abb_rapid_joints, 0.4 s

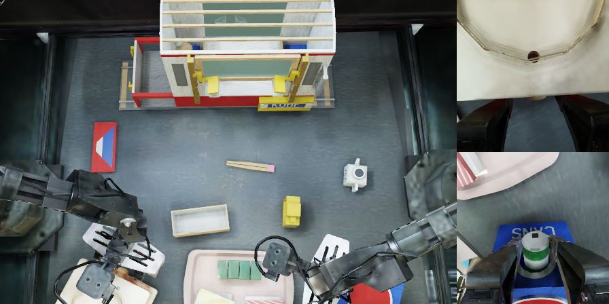R joints 25 8 22 5 63 46, -169 -168 74, -4 -10 -99, 92 -39 0, 29. L joints -9 1 40 -32 60 125, -137 226 54, -44 22 -87, 45 89 0, 47. Camera -147 20 976, 26 -1 -96, -2 -100 0
T_ROB_R: MoveAbsJ [25.0,8.4,21.5,4.8,63.2,46.4], vmax, fine, tool0;
T_ROB_R: g_MoveTo 28.8;
T_ROB_L: MoveAbsJ [-9.5,1.4,40.4,-31.7,60.0,125.4], vmax, fine, tool0;
T_ROB_L: g_MoveTo 47.5;

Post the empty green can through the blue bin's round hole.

T_ROB_R: MoveAbsJ [26.3,7.2,23.0,5.0,63.0,47.0], vmax, fine, tool0;
T_ROB_R: g_MoveTo 0.0;
T_ROB_L: g_MoveTo 47.9;
